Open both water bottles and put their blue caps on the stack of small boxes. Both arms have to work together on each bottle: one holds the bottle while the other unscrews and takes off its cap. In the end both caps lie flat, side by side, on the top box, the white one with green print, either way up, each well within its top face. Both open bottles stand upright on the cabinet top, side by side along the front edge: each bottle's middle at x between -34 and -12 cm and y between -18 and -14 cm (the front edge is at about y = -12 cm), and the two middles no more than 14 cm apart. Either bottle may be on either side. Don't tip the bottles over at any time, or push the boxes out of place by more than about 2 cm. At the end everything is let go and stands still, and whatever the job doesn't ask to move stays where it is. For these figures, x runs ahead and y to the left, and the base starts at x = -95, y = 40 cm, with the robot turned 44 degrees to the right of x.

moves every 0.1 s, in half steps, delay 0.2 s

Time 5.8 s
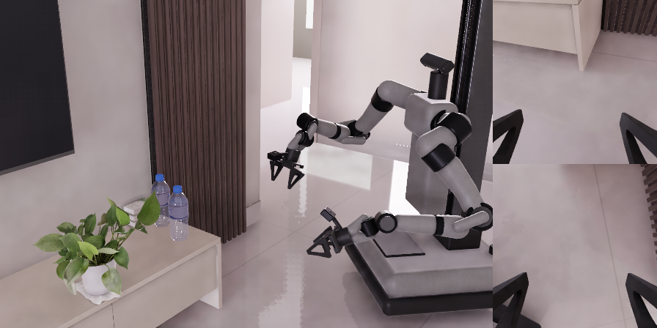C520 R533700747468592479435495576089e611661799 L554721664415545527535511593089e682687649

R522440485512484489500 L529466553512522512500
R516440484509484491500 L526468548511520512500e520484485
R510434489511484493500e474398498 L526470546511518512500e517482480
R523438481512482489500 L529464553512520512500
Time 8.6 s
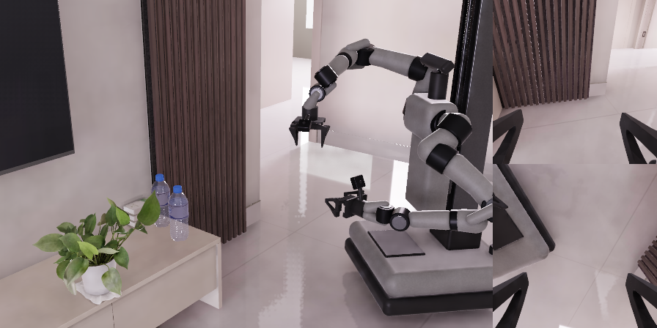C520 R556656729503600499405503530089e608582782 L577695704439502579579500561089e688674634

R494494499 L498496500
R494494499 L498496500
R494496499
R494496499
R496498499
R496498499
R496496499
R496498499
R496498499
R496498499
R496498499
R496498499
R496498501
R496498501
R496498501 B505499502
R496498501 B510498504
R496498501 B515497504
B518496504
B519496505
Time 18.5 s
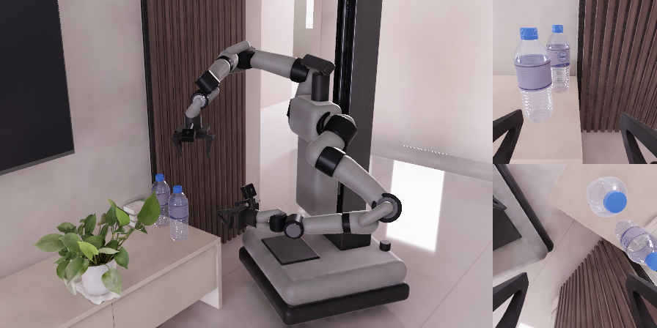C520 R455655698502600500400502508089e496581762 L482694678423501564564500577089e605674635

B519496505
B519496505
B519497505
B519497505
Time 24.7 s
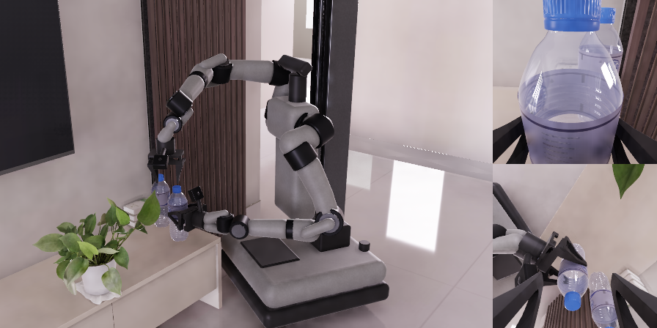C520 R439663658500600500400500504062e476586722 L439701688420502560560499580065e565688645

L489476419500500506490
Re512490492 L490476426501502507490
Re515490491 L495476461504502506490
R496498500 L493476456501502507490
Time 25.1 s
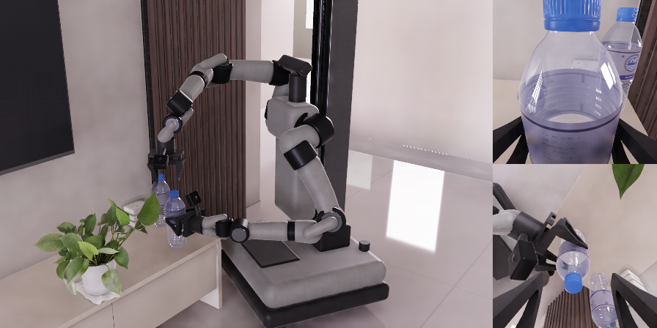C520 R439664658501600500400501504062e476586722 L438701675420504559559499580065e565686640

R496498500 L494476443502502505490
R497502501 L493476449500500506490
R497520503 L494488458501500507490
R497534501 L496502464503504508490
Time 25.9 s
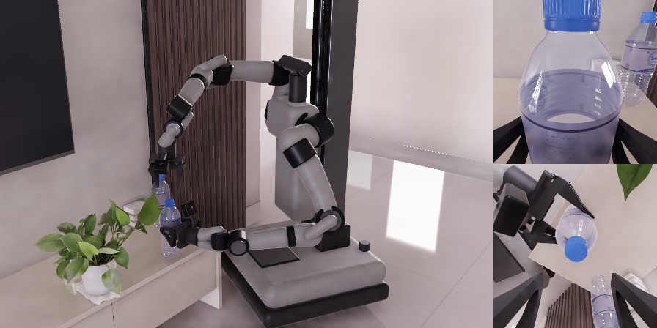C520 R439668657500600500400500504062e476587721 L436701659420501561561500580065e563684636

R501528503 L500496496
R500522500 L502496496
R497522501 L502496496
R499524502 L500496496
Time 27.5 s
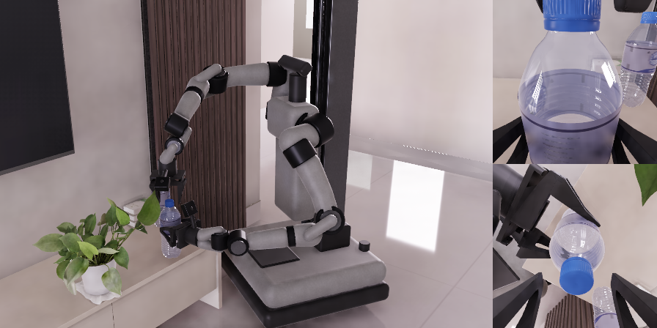C520 R439681658500600501400500504062e473594720 L436701659420501560560500580065e563684636

hold
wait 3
R500502496501500498491
R499504491501500498491
R499504493500500500482
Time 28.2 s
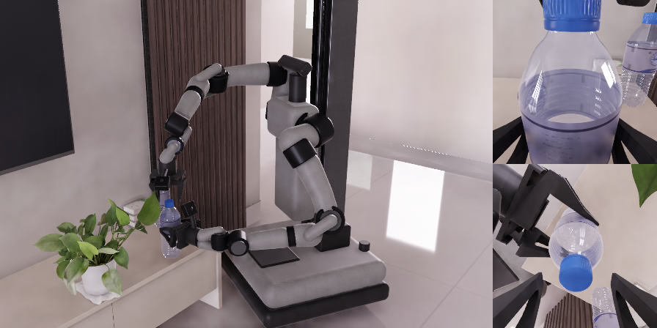C520 R439680657501600500400501504060e473593720 L436701659420501560560500580065e563684636

R501504498500500500482
R499504502500500500482
R499504502500500500482
R499502502500500500482
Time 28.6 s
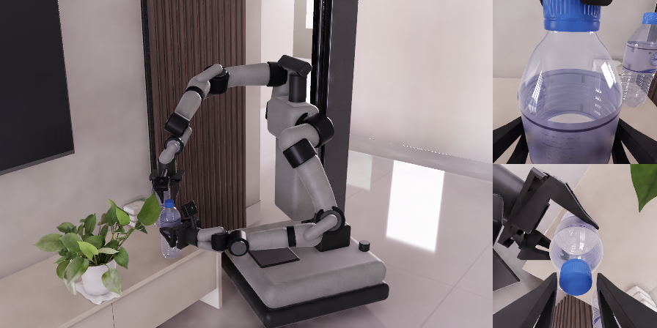C520 R439680656501600500400501504033e474594719 L436701659420501560560500580065e563684636

R497502501500500500482
R497502501500502500491
R497502503500500500491
R497504503500486500491
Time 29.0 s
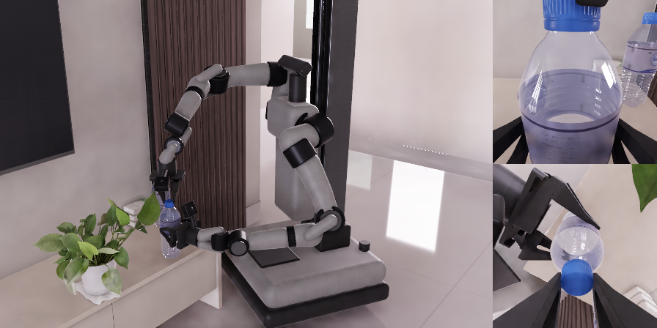C520 R439680656501600500400501504028e474594719 L436701659420501560560500580065e563684636

R497504503500474500490
R499504502501458503490
R497502503501448503490
R496502505502444501490
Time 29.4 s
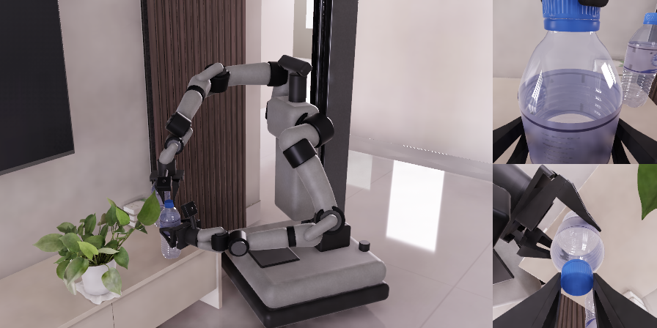C520 R439680656501600500400501491028e474592720 L436701658420501560560500580065e563684636

R496502505500446500490
R496502505499446502490
R498502506499446502490
R495500507501446503490
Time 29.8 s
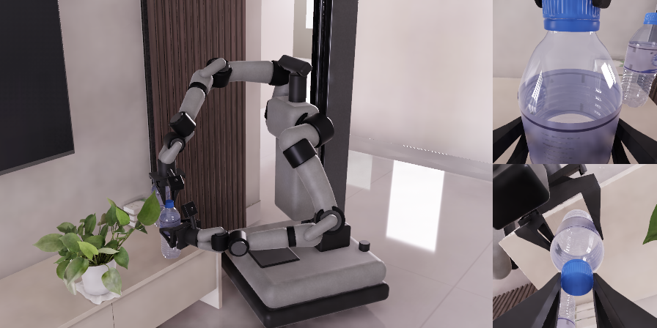C520 R439680656501600500412501453028e476588723 L436701658420501560560500580065e563684636

R496500505502446501490e487504525
R496502505502446501490e485508524
R496504505500448500490
R496502505500454500490
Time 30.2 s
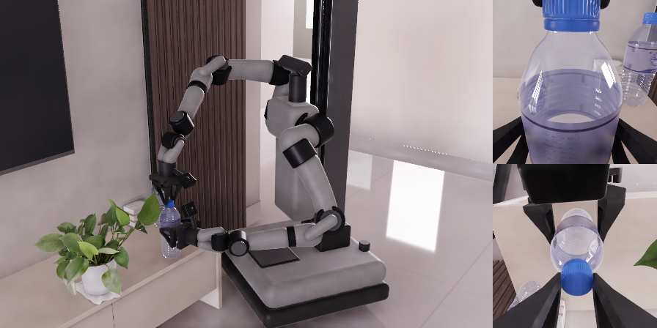C520 R439680656500600500438500422028e475587727 L436701658420501560560500580065e563684636

R498498504501460498490
R496500505500456500490
R498504504500450500490
R499504502501448498490
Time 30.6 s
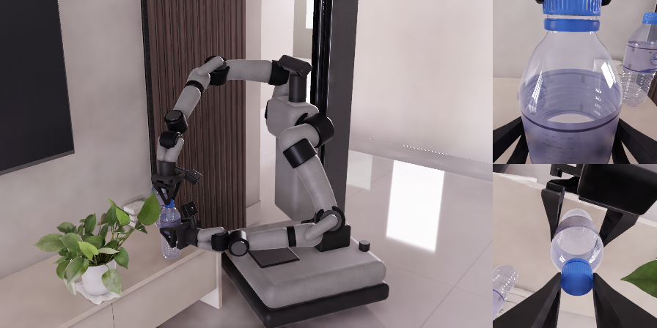C520 R440680656500600500469500405028e473588729 L436701658420501560560500580065e563684636

R497502501501448498490
R497502503500456500490
R495502502500462500490e486522503
R495498502500462500490e487522501
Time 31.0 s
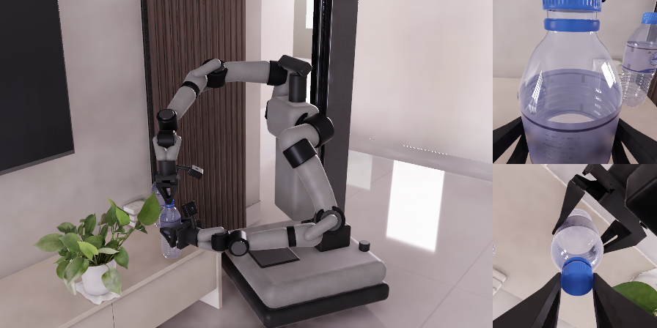C520 R440679656501600500506500400028e472591730 L437701659420501560560500580065e563684636

R497498503500462500490
R496484500498468499490
R494474500498474499490
R496484498500486500490
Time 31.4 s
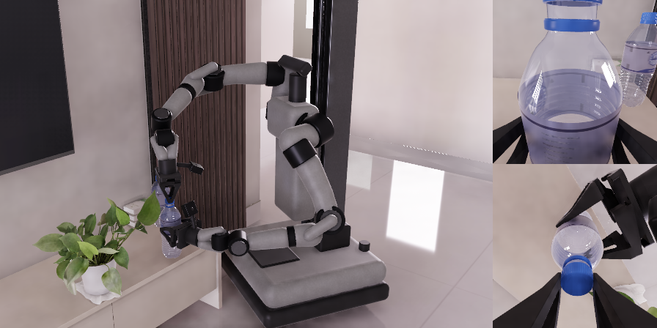C520 R440678657501600501535500406028e470594729 L437701659420501561561500580065e563684636

R499498497
hold
hold
hold
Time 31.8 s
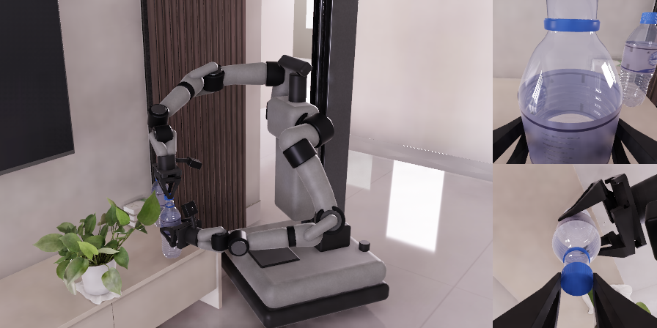C520 R439675657501600500543500410028e470594728 L437701659420501561561500580065e563684636

hold
hold
hold
R497484501500508500490 L499500497500500500527
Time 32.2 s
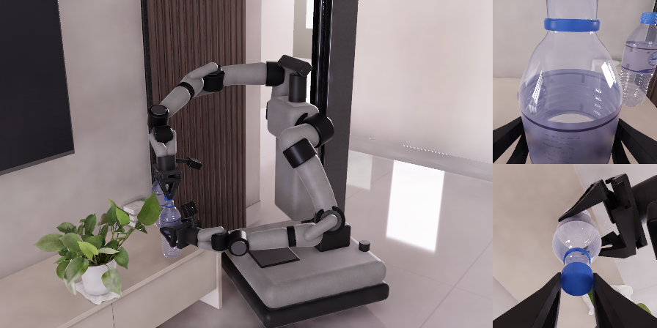C520 R439675657501600500543500410028e470594728 L437701659420501561561500580065e563684636

R497470501500516500490 L499500497500500500527
R493462506497524501490 L500500500500500500519
R487460514498526504490 L501502503
R479474530500528504490 L519504491
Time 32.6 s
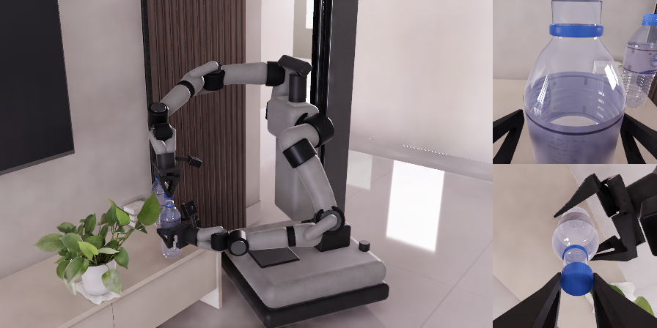C520 R439672656502600500536499407028e471592729 L436701658420500560560501580088e563684636

R473482538500528504490 L535504478
R471492542500524504490 L553506466
R469498541500522506490 L564514466
R474502535500520504490 L561514469
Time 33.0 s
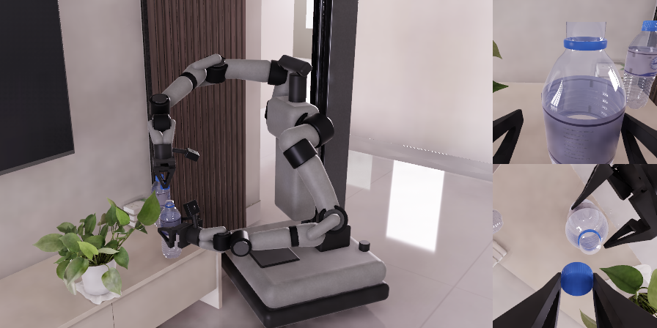C520 R435667661499600499519499402028e472587734 L439698654420499559559502580089e566683635

R474502535498520504490 L566512498
R471500538498522506490 L572510524
R475500533496518505490 L561514530
R476500531497518503490 L551518539
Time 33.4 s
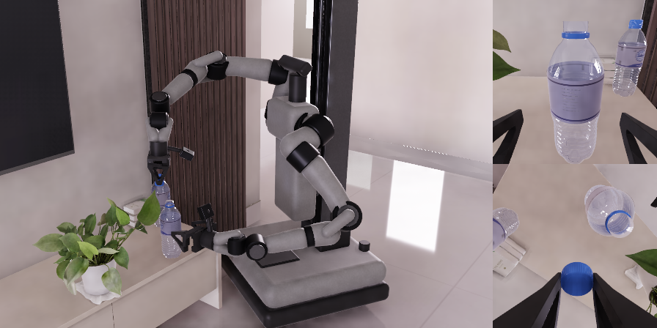C520 R430668669496600501506501400028e473585739 L451698650420499560560503580089e576679632

R478500532498518504490 L547508553
R477502534498518504490 L547506559
R474500535498518506490e499498528 L548514557
R472500536498520506490e499500528 L549512560
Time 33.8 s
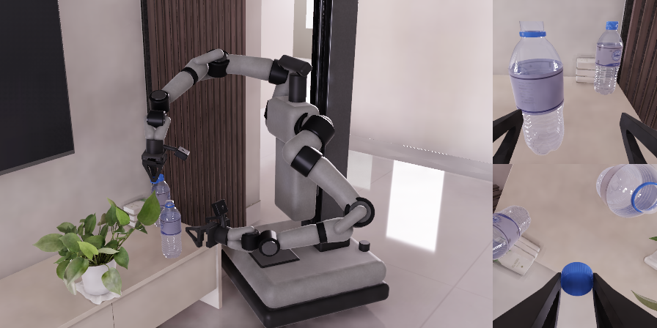C520 R425668676493600502494501400028e474584743 L461698658420499560560501580089e586677634

R473500534498520504490 L545510558
R474504537498520504490 L519510562e508492497
R474506541500522504490 L496508570e486504496
R477506538501518503490 L488502558
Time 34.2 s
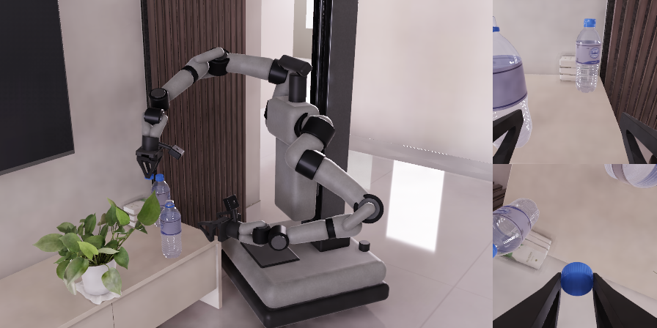C520 R419668682490599502482500402028e474583747 L468700669420499560560500580089e592676637

R478502532499518502490 L467498538
R475502533500520504490 L450502542
R475506539500520504490 L446502540e451530514
R474504541500520504490 L444502535e448526510
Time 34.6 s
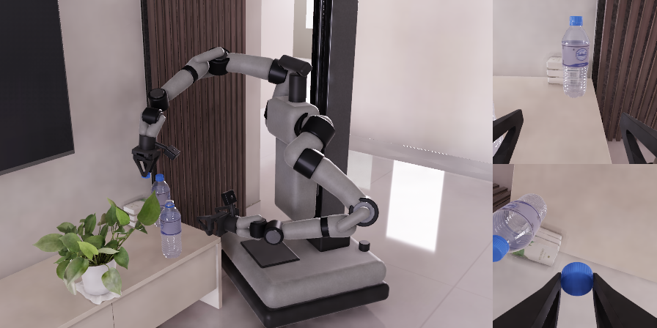C520 R415669689489599504470500404028e474583750 L465700680421499561561500579089e588678639

R473502538500520504490 L442502539
R474502537500518504490 L446502540
R470502539500520504490 L445500542
R469502541500522504490 L445504542
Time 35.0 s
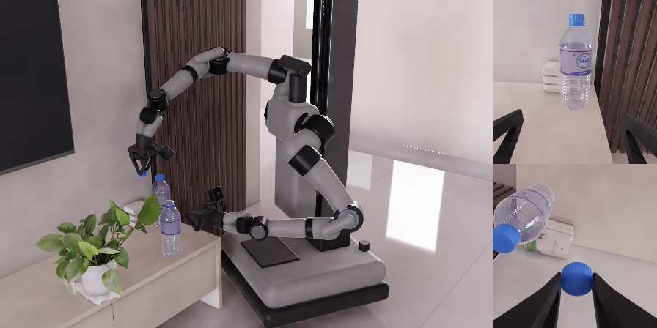C520 R411670696487599507459501409028e475584752 L453700688420499561561500580089e578685643

R475504539502520505490 L451502540
R485504526501512503490 L468502523
R489504521500510500490 L476504520
R487502521499510502490 L477508523
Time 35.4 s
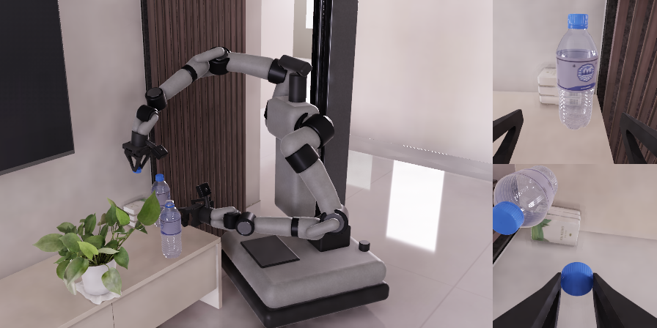C520 R406670702484598509449500414028e475584753 L443700695420499560560500580089e569689649

R486502522501512503490 L478508526
R489504521502510501490 L481504520
R490504518502508501490 L486506518
R493506517502508501490 L489508517
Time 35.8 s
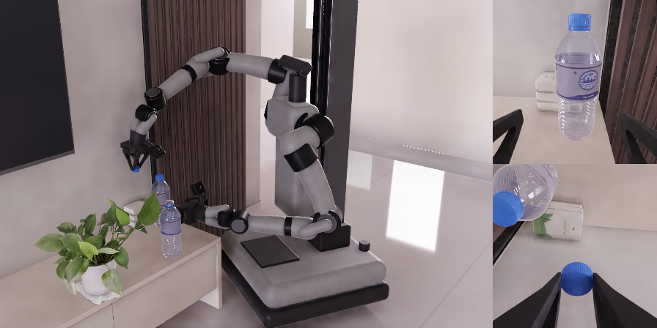C520 R403669705484598510445500417028e475584754 L438700699420499560560500580089e564691651

R494504515502508501490e497506512 L491508516
R495504517500506500490e497506512 L490508513
R493504517500506500490 L492510514
R497502507 L493508512
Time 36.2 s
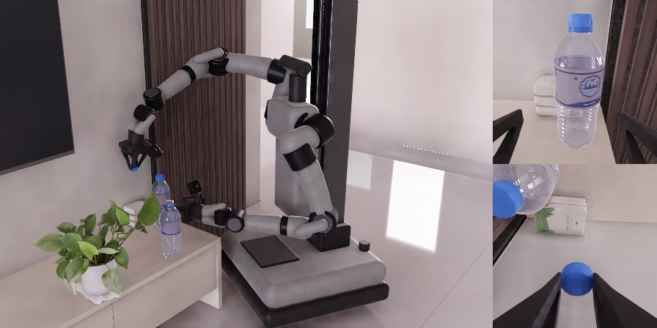C520 R401670708484598512441500419028e474585754 L436700701420499560560500580089e561691653

R500502504 L498508510
R501504503 L501508507
R501504503 L503510508
R501502503 L503510508
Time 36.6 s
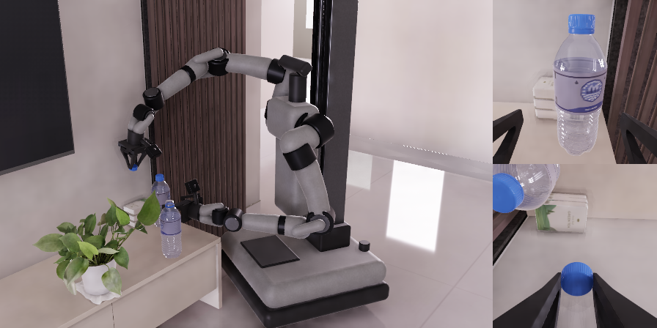C520 R401670708484598512441500420028e474585755 L434699702420499560560500580089e559692654

L503510508
L504510506
L504510506
L503506503
L503506503
L505506504
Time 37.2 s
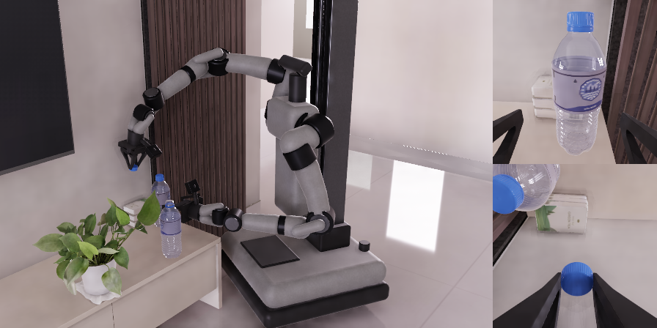C520 R401670708484598512440500420028e474585755 L434700702420499560560500580089e559692654

L503506503
L503506503
L503506503
L503506503
L505506504
L503504503
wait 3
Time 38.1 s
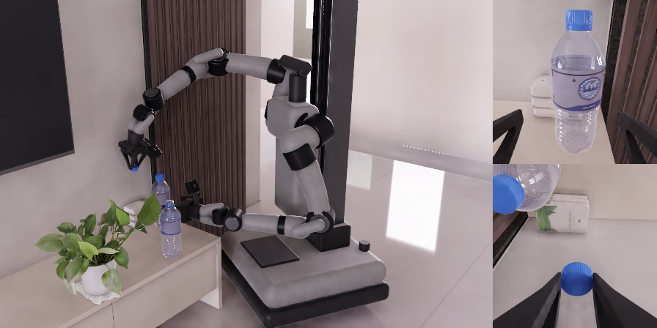C520 R401670709484598512440500420028e474585755 L434700702420499560560500580089e559692654

L489502515
L477502529
L463498536
L457492530
L461492525
L479494515
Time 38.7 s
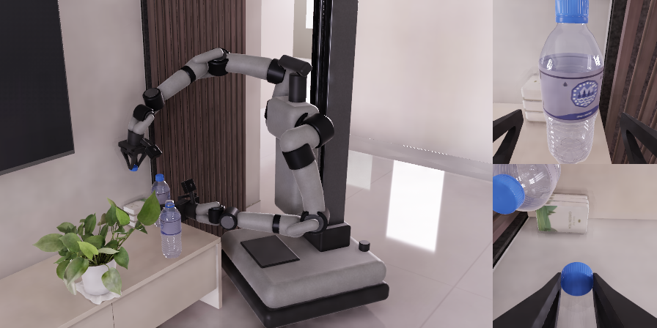C520 R401670709484598512440500420028e474585755 L430702708420501560560500580089e554693657

L482496512
L482500512
L481498514
L484492513
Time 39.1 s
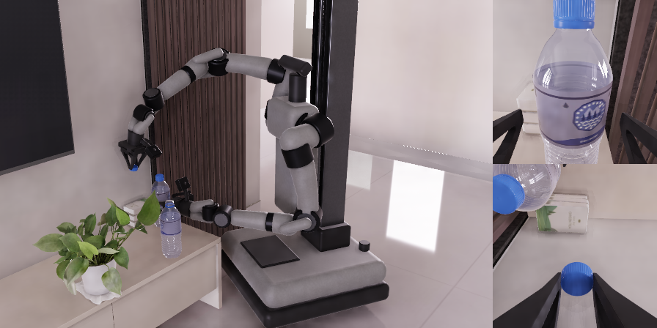C520 R401670709484598512440500420028e474585755 L425701711420500560560500580089e549693660

L485496509
L487498510
L487498510
L487494510
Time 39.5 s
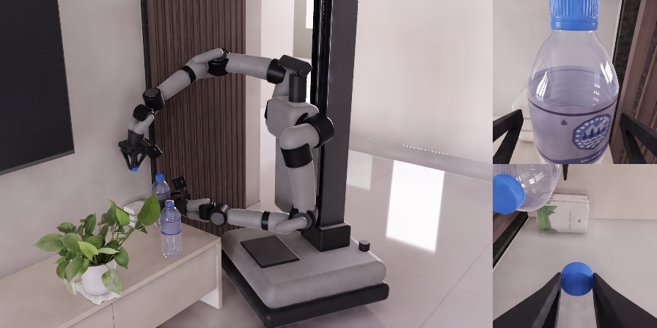C520 R401670709484598512440500420028e474585755 L422701713420500560560500580089e546693662

L492494508
L497496503
hold
hold
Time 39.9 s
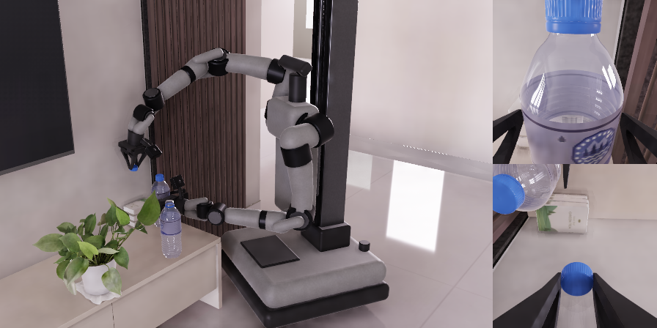C520 R401670709484598512440500420028e474585755 L420701714420500560560500580089e544692663

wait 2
L500498500500500500492
L500498500500500500492
L500498500500500500485
L500500500500500500485
L500500500500500500485
